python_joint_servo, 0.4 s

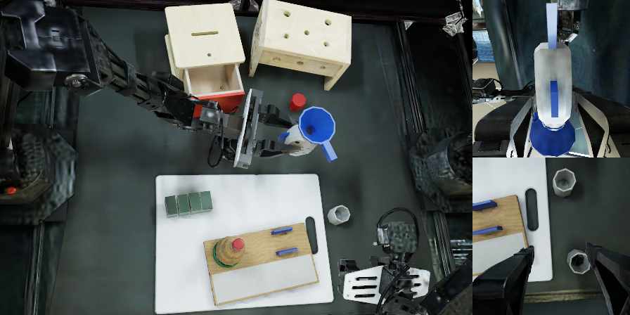R joints 45 19 3 -21 89 142, -202 -163 112, 50 0 -86, -3 -100 -1, 56. L joints 14 21 38 30 -63 166, 23 -53 166, -22 -97 0, 97 -22 0, 33. Camera -252 200 863, 32 -18 -93, -6 -98 17
right.servo_j([0.786, 0.336, 0.058, -0.367, 1.561, 2.473])
right.gripper.move(0.056)
left.servo_j([0.253, 0.362, 0.655, 0.527, -1.106, 2.892])
left.gripper.move(0.033)

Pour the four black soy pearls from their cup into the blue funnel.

right.servo_j([0.839, 0.440, -0.017, -0.273, 1.571, 2.638])
right.gripper.move(0.057)
left.gripper.move(0.021)
